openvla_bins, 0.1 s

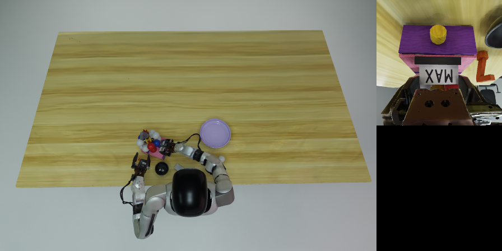R -150 124 1171, -72 -1 69, -32 89 -32, 59. L -241 160 1071, 0 -75 67, -90 -29 -32, 52. Camera 1230, -2 -36 -93

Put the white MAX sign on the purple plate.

132 128 125 128 129 127 58 136 136 130 120 130 151 160
